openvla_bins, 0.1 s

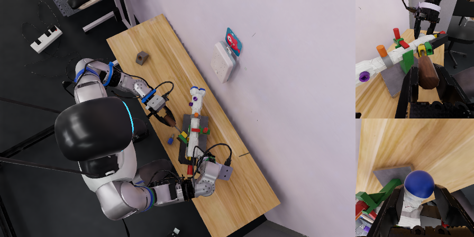R 99 154 972, 0 -7 100, -35 93 7, 45. L -26 13 960, 69 72 10, -70 69 -17, 22. Camera 1067, 0 -27 -96

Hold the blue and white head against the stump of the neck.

128 128 128 128 128 128 0 128 128 128 128 128 128 0
